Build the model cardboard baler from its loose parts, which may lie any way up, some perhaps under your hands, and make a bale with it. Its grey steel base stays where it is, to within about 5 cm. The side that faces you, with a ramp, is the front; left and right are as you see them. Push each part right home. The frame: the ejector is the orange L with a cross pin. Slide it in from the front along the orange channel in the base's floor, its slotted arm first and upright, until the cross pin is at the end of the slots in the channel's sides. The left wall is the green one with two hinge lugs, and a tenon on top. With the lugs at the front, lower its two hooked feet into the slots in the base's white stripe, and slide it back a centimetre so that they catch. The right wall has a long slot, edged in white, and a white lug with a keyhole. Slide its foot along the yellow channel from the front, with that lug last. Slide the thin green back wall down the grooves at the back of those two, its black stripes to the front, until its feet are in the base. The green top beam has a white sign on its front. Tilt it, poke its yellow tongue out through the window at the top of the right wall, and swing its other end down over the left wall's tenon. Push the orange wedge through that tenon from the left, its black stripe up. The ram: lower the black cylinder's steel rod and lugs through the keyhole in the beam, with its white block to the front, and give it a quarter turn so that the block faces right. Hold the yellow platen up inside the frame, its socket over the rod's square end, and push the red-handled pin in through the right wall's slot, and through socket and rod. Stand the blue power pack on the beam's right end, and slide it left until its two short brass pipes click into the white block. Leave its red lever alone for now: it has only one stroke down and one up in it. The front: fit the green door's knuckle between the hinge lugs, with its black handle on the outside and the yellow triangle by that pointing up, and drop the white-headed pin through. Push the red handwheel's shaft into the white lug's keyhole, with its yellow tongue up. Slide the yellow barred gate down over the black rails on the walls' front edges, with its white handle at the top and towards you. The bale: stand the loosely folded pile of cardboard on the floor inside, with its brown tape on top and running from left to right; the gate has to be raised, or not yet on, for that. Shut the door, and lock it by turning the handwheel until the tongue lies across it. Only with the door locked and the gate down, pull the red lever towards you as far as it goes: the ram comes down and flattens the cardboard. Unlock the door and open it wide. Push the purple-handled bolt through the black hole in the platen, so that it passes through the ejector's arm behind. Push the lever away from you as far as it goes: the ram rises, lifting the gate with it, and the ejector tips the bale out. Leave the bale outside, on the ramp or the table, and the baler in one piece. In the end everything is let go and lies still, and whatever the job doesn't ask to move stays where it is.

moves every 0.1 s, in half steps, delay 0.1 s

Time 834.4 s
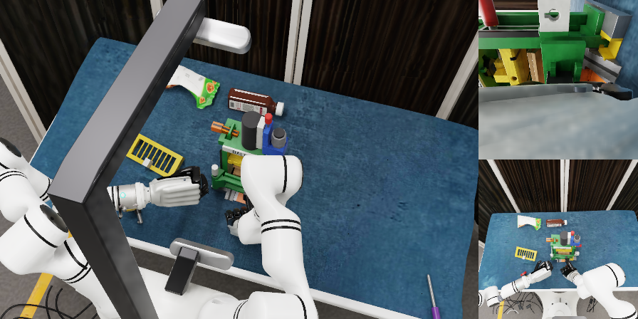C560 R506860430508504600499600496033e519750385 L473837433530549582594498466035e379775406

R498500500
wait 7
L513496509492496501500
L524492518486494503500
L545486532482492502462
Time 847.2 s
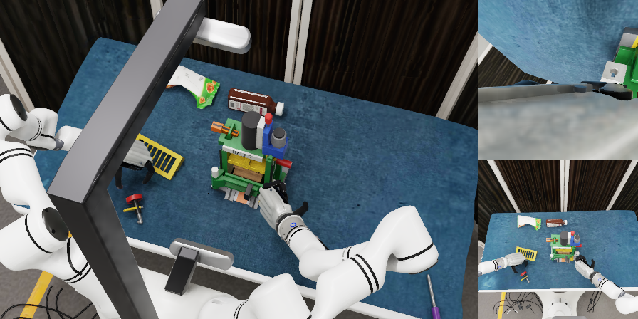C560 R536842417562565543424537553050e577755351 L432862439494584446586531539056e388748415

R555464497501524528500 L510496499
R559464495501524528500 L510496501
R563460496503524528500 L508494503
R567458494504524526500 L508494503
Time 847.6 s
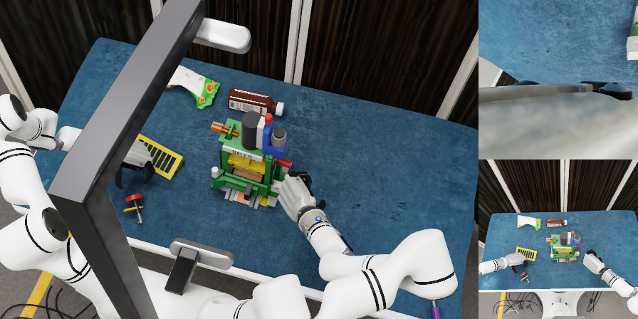C560 R546835416552579533428519567050e582749338 L432862439494584446587531539056e388748415

R545474494501514512500e501472466 L508496501
R545472494501514512500e499470470 L510496501
R547466492502520524500 L510494501
R547470496503514512500 L508494501
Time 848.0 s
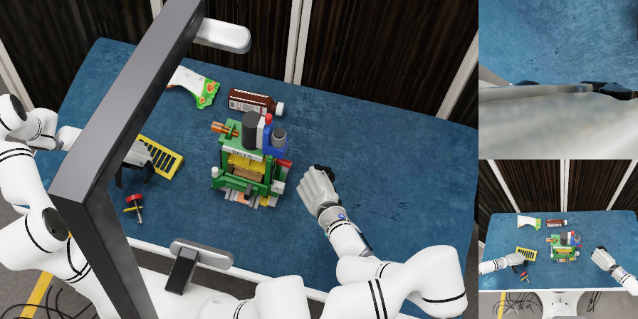C560 R556829415543586527436508577050e583744329 L432862439494584446586531539056e388748415

R545474494503514514500 L508496501
R551468491504520524500 L510496499
R545474494505514512500 L510494499
R541474494505514512500 L508496499
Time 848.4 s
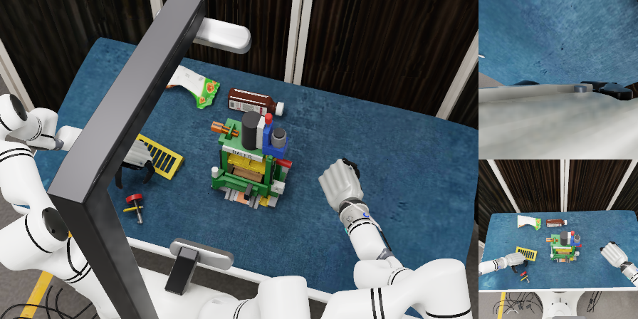C560 R565823414533591525446497584050e582739322 L432862439494584446587531539056e388748415

R543470492506522525500 L508496501
R561462494508526525500 L508494501
R555468493508526525500 L508494501
R551470493510526523500 L508496501
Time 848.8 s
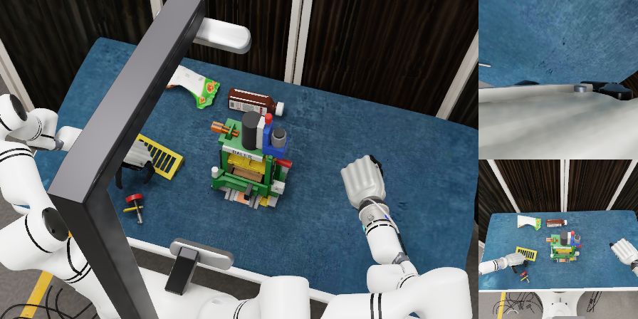C560 R574817413521595524461485591050e581737317 L432862439494584446587531539056e388748415

R545474492512526527500 L508496501
R543476492512526527500 L510494501
R541478494512526525500 L510494501
R524486496507516515500 L508496501
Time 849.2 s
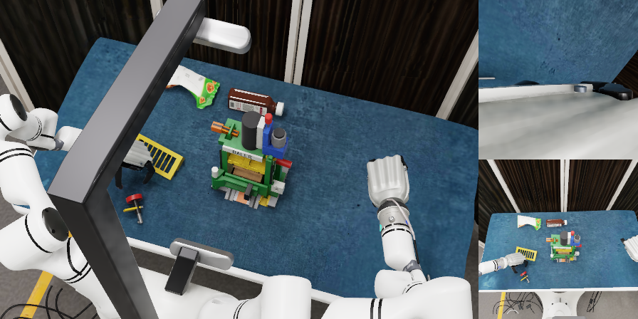C560 R583812412508595530482472594050e581736313 L432862439494584446587531539056e388748415

R518490496506514517500 L508496501
R518488496510516521500 L510496501
R518490496508514517500 L510496499
R514494497509514515500 L510496499
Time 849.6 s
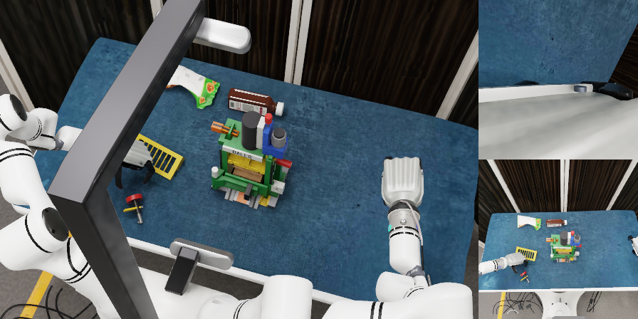C560 R588809411500594535497465594050e581737311 L432862439494584446586531539056e388748415

R512494497508514517500 L508494499
R508496497508514517500 L508494501
R506496499507510513500 L508494501
R504496498508512517500 L508496501
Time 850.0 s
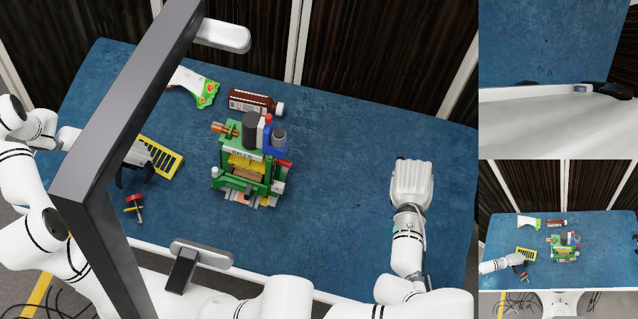C560 R591808411494591541509460591051e581739310 L432862439494584446587531539056e388748415

R508494499512516519500 L508496501
R504498498510512517500 L508494501
R500500498511508515500 L508494499
R500500498511510515500 L508496499
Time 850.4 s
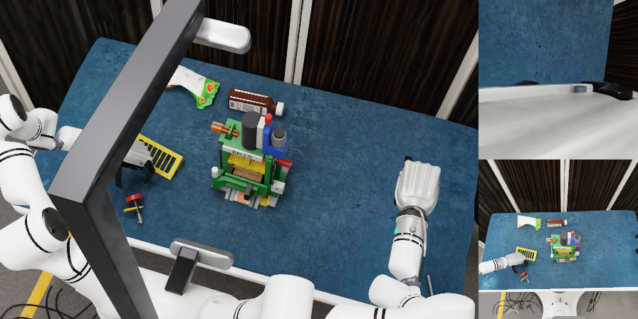C560 R592807410488587548522455587051e582742309 L432862439494584446586531539056e388748415

R500500500507506509500 L508496501
R496500502 L510496501
R494500501 L510496501
L508496499
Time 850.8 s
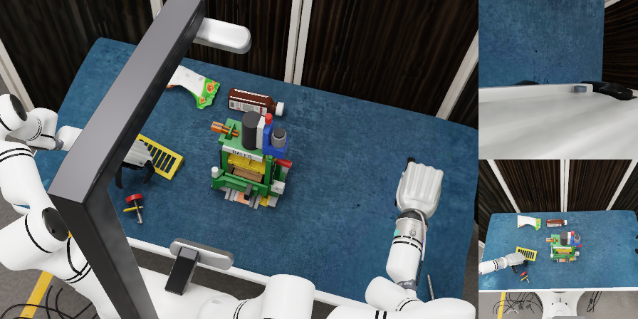C560 R593807410486584552527453584051e582745308 L432862439494584446587531539056e388748415

L508496499
L508494499
L508494501
L508496501
L508496501
L508496499
L508496499
L510494499
L510494499
L508496501
L508496503
L508496503
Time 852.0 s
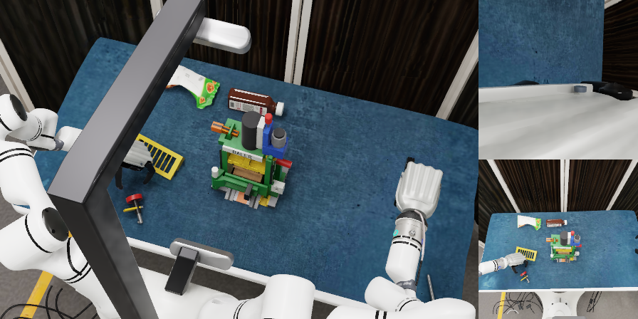C560 R592807410486584552527453584051e582745308 L432862439494584446587531539056e388748415

L508496499
L508496499
L508494499
L508494499
L508496499
L508496501
L508496501
L508496501
L508496499
L508496499
L508496499
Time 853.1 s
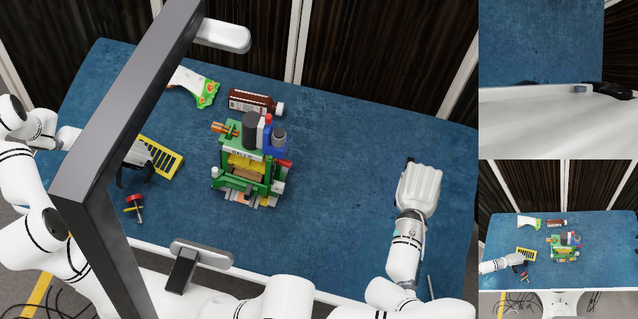C560 R592807410486584552527453584051e582745308 L432862439494584446587531539056e388749415

L508496499
L509506491500502496500
L509516485501504494500
L510522479
L510518483
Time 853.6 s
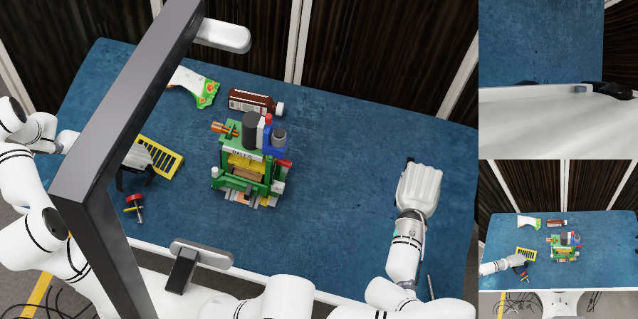C560 R592807410486584552527453584051e582745308 L432864437495584447588530538056e387751415

L509514487
L509512489
L507510491
L507510493
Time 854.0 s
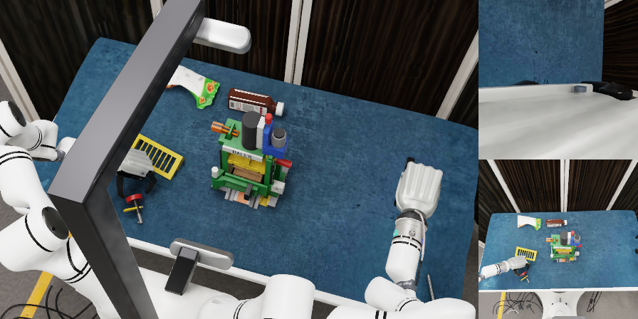C560 R592807410486584552527453584051e582745308 L433867434495584447588529538056e386754414

L507510493
L507510493
L504504496498500498461
L506500501498500498461
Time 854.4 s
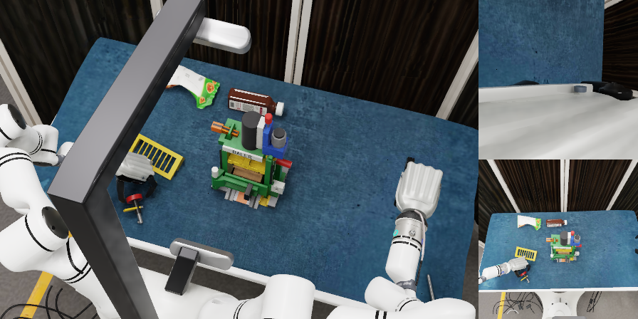C560 R592807410486584552527453584051e582745308 L433870433495584446588529538049e385756414

L504498502500502498483
L506498501500502498484
L504498498500500498484
L506498499
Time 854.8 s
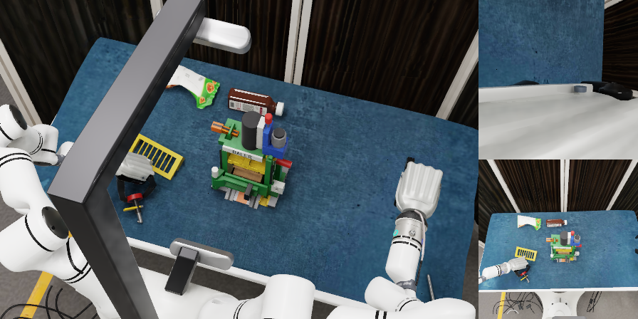C560 R592807410486584552527453584051e582745308 L433870433496584446588529538041e385756414

L506498501
L504496500
L504496500
L504498500
